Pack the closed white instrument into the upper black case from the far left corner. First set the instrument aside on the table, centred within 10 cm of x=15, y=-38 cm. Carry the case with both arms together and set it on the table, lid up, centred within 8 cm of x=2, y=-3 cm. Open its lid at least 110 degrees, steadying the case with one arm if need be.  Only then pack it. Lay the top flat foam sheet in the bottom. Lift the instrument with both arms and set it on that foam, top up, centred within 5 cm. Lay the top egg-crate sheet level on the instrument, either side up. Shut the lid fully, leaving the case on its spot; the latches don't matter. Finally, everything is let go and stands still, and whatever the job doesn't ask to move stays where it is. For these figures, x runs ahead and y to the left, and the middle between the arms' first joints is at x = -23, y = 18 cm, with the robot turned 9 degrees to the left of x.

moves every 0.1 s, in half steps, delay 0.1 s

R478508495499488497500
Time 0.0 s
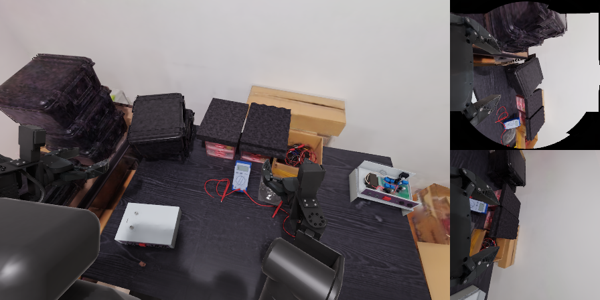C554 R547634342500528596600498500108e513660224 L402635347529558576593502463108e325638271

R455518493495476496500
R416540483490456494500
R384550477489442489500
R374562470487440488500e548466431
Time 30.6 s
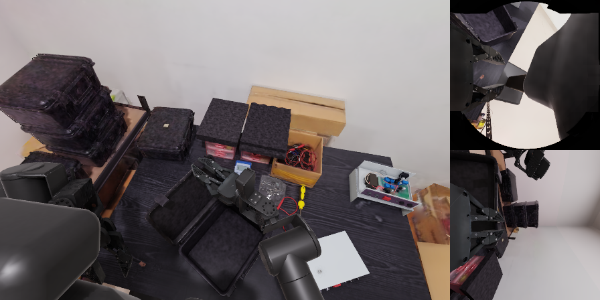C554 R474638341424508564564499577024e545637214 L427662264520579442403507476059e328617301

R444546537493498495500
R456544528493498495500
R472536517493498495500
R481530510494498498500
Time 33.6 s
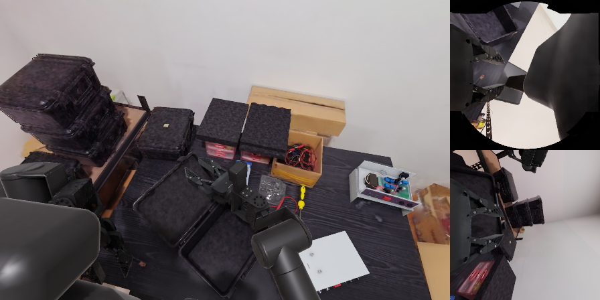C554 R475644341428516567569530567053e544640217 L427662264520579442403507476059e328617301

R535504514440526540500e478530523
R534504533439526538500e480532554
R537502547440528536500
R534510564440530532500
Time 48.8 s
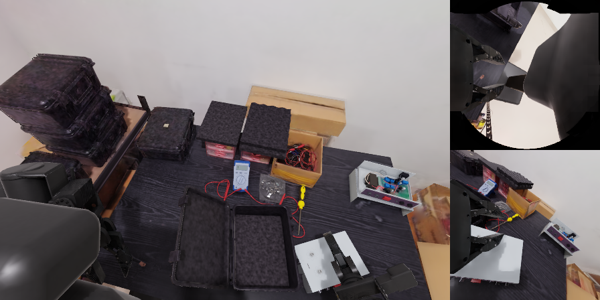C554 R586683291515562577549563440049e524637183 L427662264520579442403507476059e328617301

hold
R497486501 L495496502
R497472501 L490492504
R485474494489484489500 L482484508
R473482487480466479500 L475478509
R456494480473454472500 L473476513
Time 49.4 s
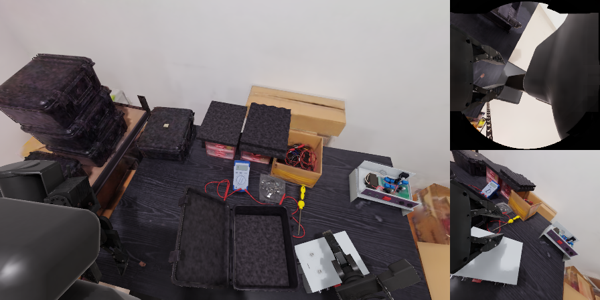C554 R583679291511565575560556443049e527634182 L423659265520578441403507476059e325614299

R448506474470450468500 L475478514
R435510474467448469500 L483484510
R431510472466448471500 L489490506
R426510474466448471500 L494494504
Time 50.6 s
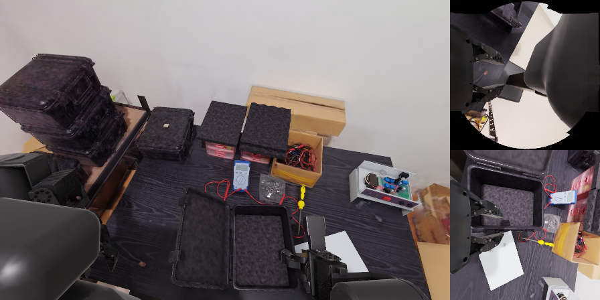C554 R555682281501593537600500497049e548607184 L420655266520579442403507476059e321609296

R500502496
R500502496
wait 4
R501506498
R503514499
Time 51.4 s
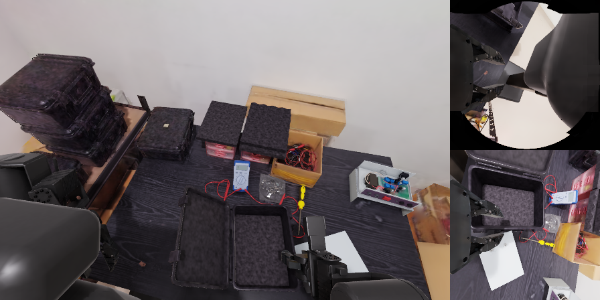C554 R555683281501593537600500497049e548607184 L420655267520579442403507476059e321609296

R503530497498502499500
R505542493e506486502
R504548495497502501488e506486502
R499550491497500501488
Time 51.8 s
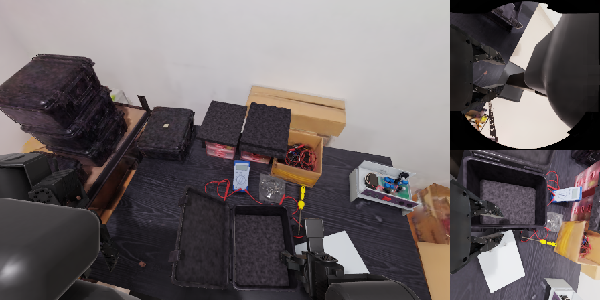C554 R556689281502593536600499496047e548606184 L420655267520579442403507476059e321609296

R498536495497500501486
R497526497497500501492
R502512501500502500474
R502504501500502500476
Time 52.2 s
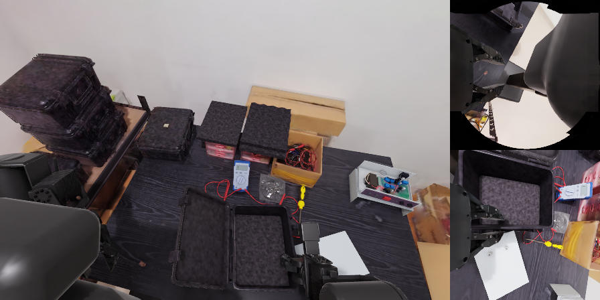C554 R556695280502594535600499497029e549606185 L420655267520579442403507476059e321609296

R501500503502500501482
R501500503502500501494
hold
hold
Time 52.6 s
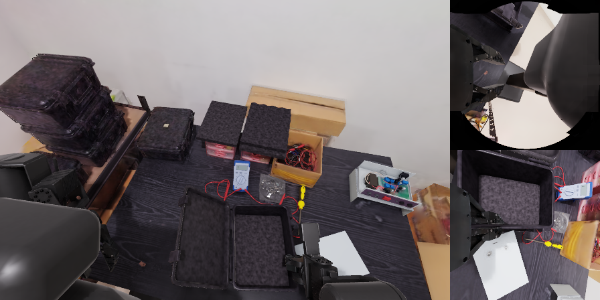C554 R556695280501594535600500497011e548606185 L420655267520579442403507476059e321609296

hold
hold
R502500501500500500489
R502500501500500500489
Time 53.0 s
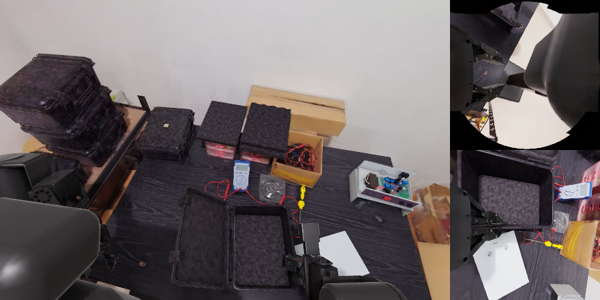C554 R556695280501594535600500496009e548606185 L420655267520579442403507476059e321609296

R502500501500500500493
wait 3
R504498500
R504496500
R501494498501502498498
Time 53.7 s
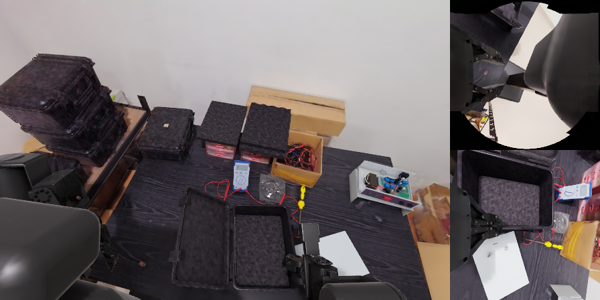C554 R556695280501594535600500496003e548606184 L420655267520579442403507476059e321609296

R494490498
R485492494500506500498
R476494490500510500498
R466496488502514501498
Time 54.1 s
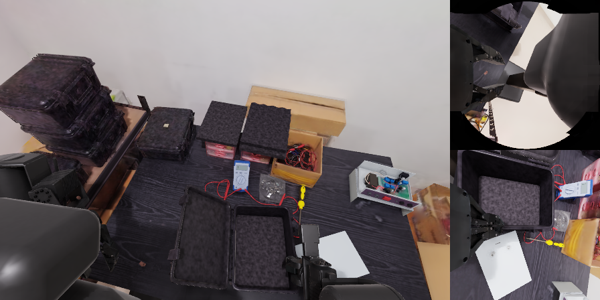C554 R554694278504594534600499491003e546607183 L420655267520579442403507476059e321609296

R458496487504516502498
R451498487504516502498
R447498487504516502498
R444498488503518503498
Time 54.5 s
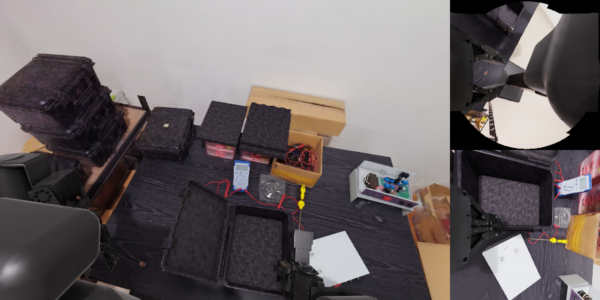C554 R548694274510593535598498479003e541611178 L420655267520579442403507476059e321609296

R443500487503518503497
R442500489503516503498
R442500489503516503498
R439500490501518503497
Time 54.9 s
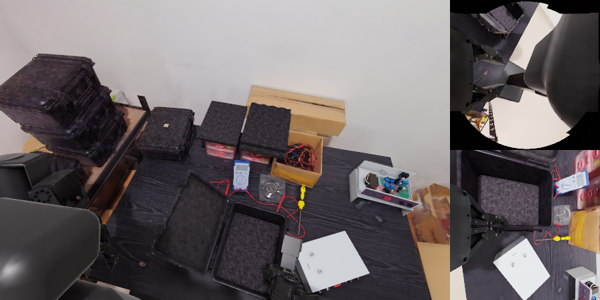C554 R539694272515593535594498465003e535614174 L420655267520579442403507476059e321609296

R439500490501518503498e460530486
R438502494503516503497e458534487
R436502498503518503497
R435502500503518503497
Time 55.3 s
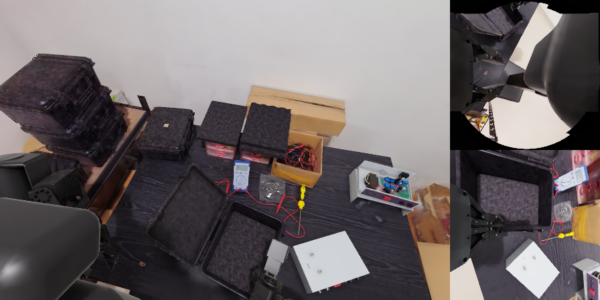C554 R531694269520592532589497454004e528619172 L420655267520579442403507476059e321609296

R437502500503516503497
R443500503503514503497
R445502503502514505497
R453502504502510505497
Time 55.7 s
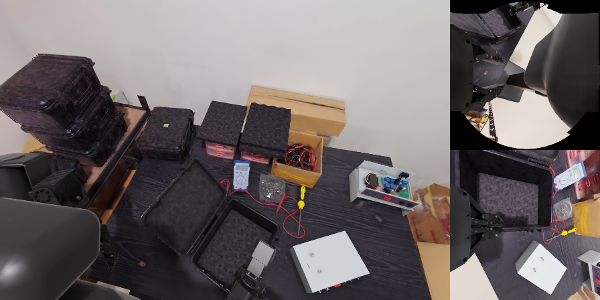C554 R521695269525592530581497442004e521625171 L420655267520579442403507476059e321609296

R459502505502508505497
R469502502500504504497
R473502502500502504497
R482502501
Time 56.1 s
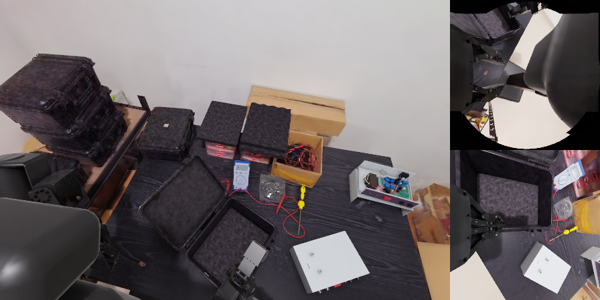C554 R517695269526592530578498438004e516629171 L420655267520579442403507476059e321609296

R487502501
R489502500
R489502500
R489502500
R489500500
R489500500
R489502500
R489502500501498503514
R489500500501498503505
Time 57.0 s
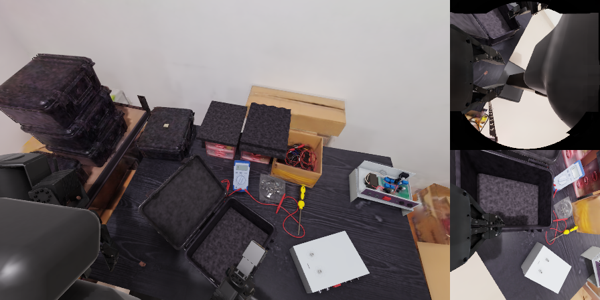C554 R517695270526592530578498438004e516629171 L420655267520579442403507476059e321609296

R489500500
R494498500
R496498500
R495498502
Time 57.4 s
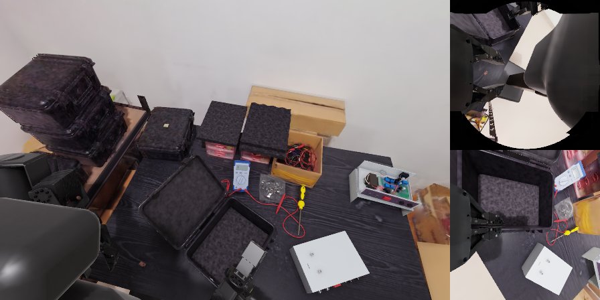C554 R516695269525592530579499438007e516629171 L420655267520579442403507476059e321609296

R495500502
R497500501500500500513
R499500502500500500513
R502498501500500500510
R504500500
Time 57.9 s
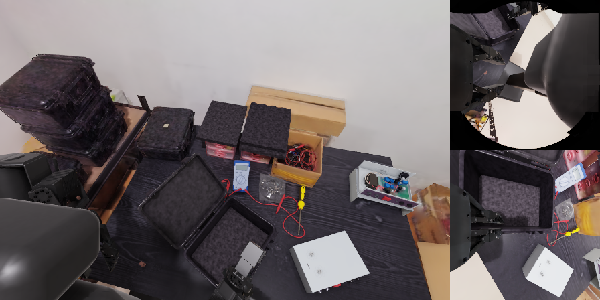C554 R515695269524592530579500438017e515629171 L420655267520579442403507476059e321609296

R504500500
hold
hold
R500492500500500500512
R500484500500500500512
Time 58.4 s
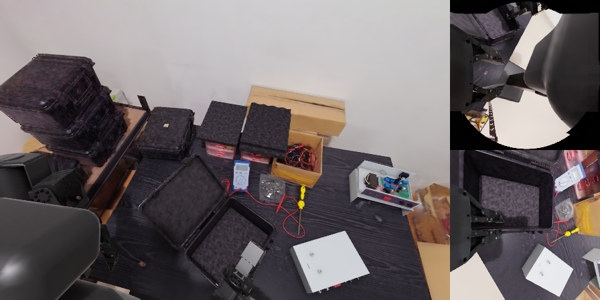C554 R515695269524592530579499438021e516629171 L420655267520579442403507476059e321609296

R501456503500500500512
R502434501500500500507
R511430520504498500506
R517440533509496499500
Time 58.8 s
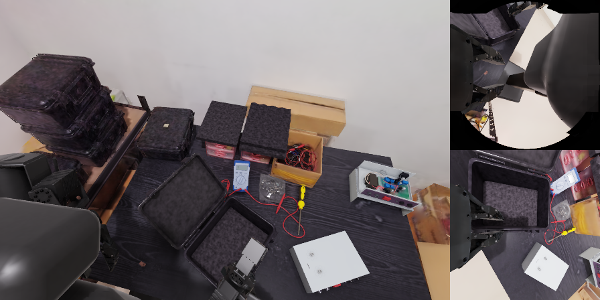C554 R515685270523593530579500439034e522628174 L420655267520579442403507476059e321609296

R537462573515492500500e581486544
R550482605519488501500e592488561
R561492616520488499500
R559490615520492499500
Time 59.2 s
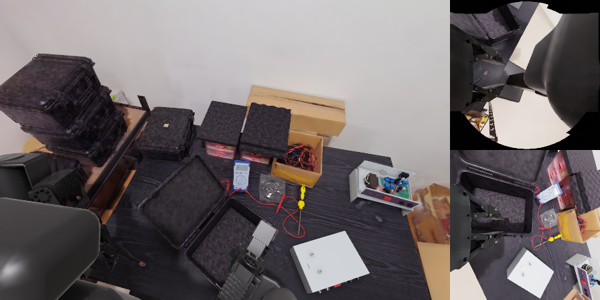C554 R523680287519589542583508445036e536627184 L420655267520579442403507476059e321609296

R559490615516498498500
R557492614512502496500
R558506608502506494500e572484605
R559518598493510495500e573470618
